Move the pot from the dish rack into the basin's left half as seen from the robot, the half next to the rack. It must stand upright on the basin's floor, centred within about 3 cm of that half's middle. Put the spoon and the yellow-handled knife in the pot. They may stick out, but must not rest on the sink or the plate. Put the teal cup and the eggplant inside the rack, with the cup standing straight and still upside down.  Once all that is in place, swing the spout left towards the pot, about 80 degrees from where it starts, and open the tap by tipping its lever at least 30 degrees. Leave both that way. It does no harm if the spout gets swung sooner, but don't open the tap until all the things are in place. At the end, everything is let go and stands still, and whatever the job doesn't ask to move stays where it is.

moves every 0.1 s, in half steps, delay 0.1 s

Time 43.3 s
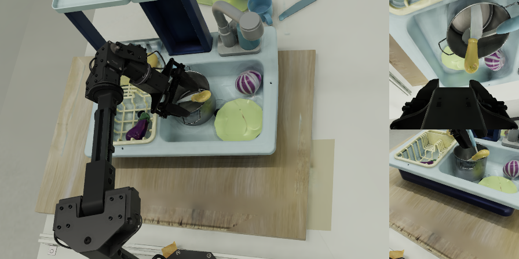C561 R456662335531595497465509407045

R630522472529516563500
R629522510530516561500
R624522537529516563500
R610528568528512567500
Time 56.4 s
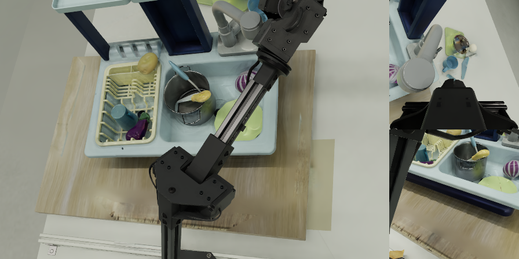C561 R492642367472567569459557429000

R502494496
R502494496
R501494498
hold
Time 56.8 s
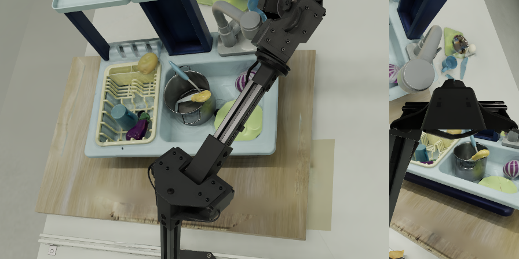C561 R492641366473567570460558429000

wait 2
R490498493502500501500
R479496489504500502500
R476494470504502502500
R479492454502506501500
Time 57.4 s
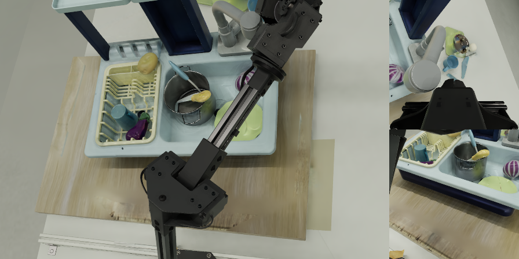C561 R490642364474567570459558430000

R456492450
R435490454
R424494458500500500500
R423492462498502499500
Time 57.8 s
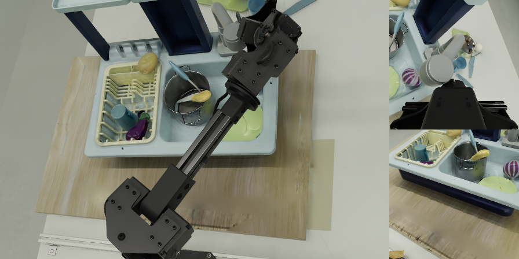C561 R481642354477567571456558431000

R419494476500502500500
R419494486
R427494497501500503500
R435496504499502502500
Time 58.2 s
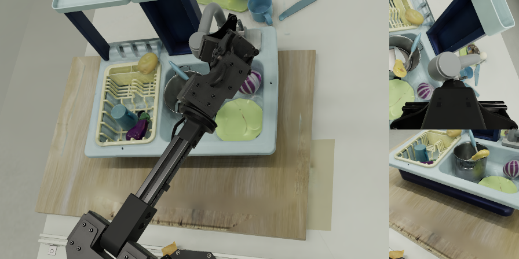C561 R466641351479566572455558432000

R444498508
R450498509
R463500510
R473500508
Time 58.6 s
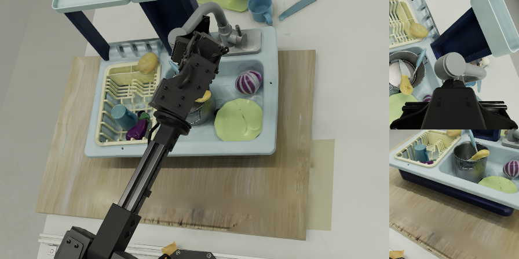C561 R458641352479567571455558432000

R482502505
R490502502
R496502500
R496502500
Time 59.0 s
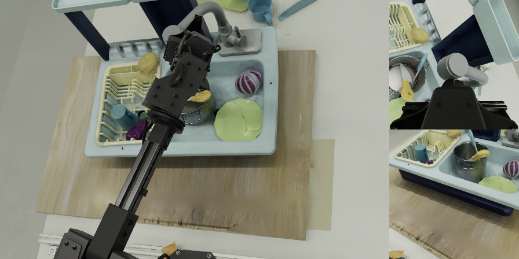C561 R457641353479567571456558432000

R496502500
hold
hold
hold
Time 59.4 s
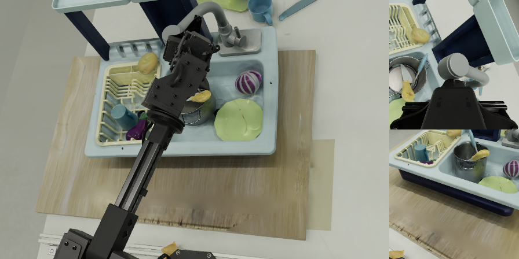C561 R457641353478567571455558432000

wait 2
R518498499
R538498499502500501500
R560504509501502503500
R575514518
R592528545494520504500
R596538564490534507500
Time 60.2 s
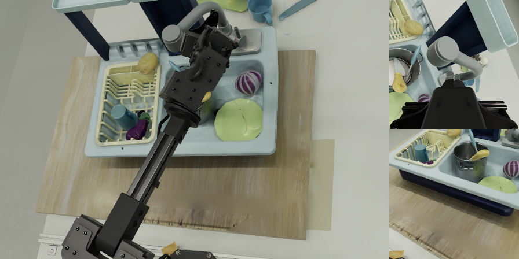C561 R467642357479566572452557434000

R572544575490530509500
R551548579490524509500
R531550568493518506500
R522554560494514504500
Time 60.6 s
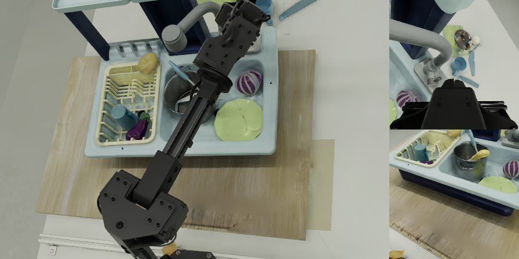C561 R479651372491571570435549443000

R500558539494504504500
R488558527
R485536513
R488514503500498500500
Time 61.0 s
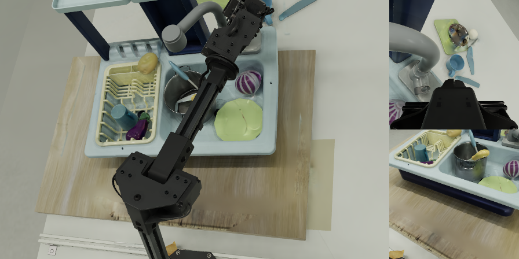C561 R478658377493571570433549444000

R493506501
hold
hold
R502504501
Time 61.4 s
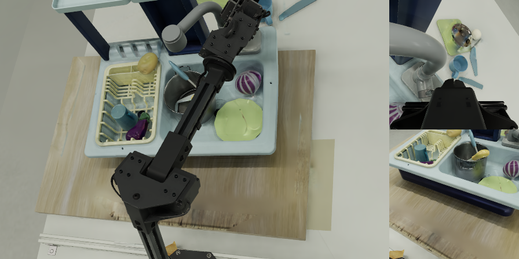C561 R477659377492571570433548443000

R502504501
hold
R495506496
R491510492
R487508485
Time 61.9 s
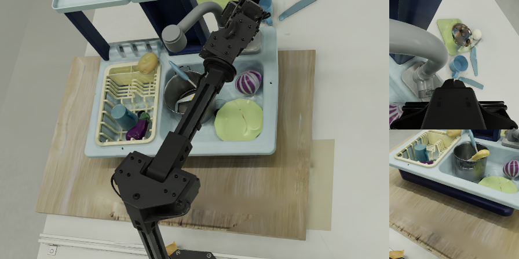C561 R476662376492572569433547443000

R483500484
R482496481
R483498479
R483502479
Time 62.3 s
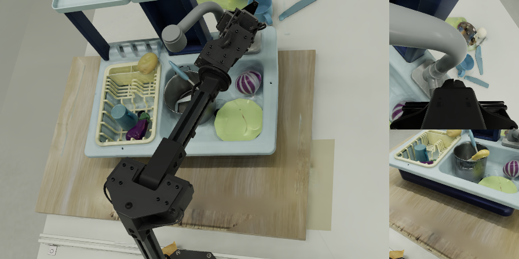C561 R474662373492572569433548443000

R484506482
R487508485
R488512488
R491506492
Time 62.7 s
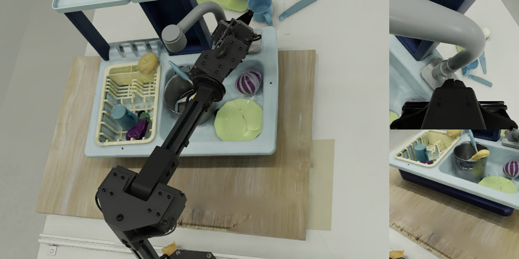C561 R472664370493571570433549444000

R493504495
R496502498
R496500500
R496502500
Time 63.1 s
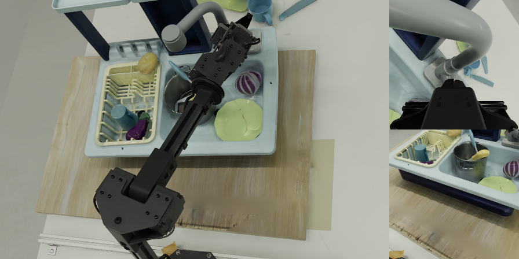C561 R471664370492571570433548443000

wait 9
R517484496
R531468494500504500500
R552464492500502500514
R565468491500500500506
R594468480503506499540
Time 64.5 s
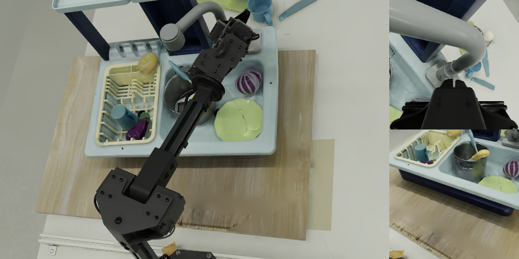C561 R476658368489571569435548440012

R609476469501506498540
R602480471500506500532
R591478472500508500513
R568482479500506500500
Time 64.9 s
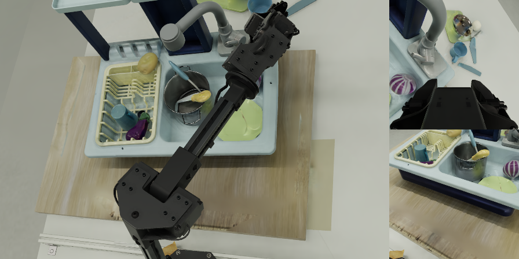C561 R491654364490572569435548441049

R550486485
R533494490
R520496494
R515496496
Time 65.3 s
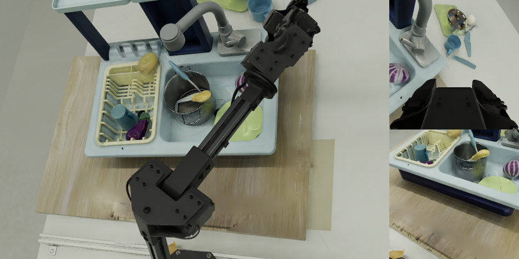C561 R494654363491572569434547441049

R514496493
R511496494
R508498497
hold
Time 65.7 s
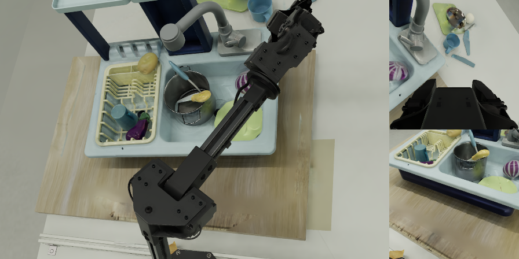C561 R496653363491572569434548442049

hold
hold
hold
hold
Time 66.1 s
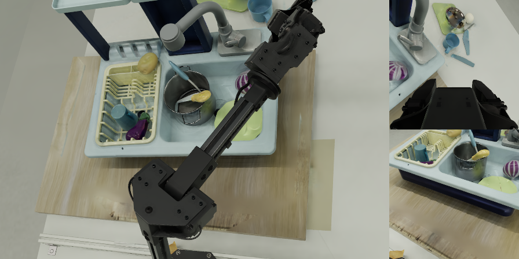C561 R496653363491572569434548442049

hold
hold
hold
hold
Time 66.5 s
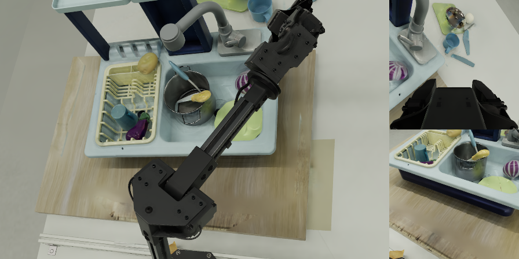C561 R496653363491572569434548442049

hold
hold
hold
hold
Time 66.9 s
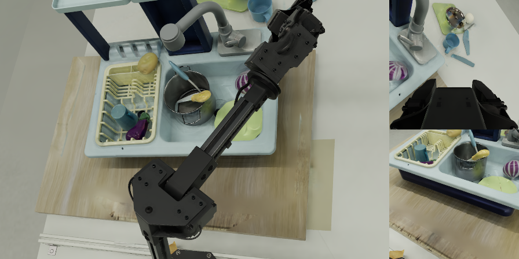C561 R496653363491572569434548442049

done
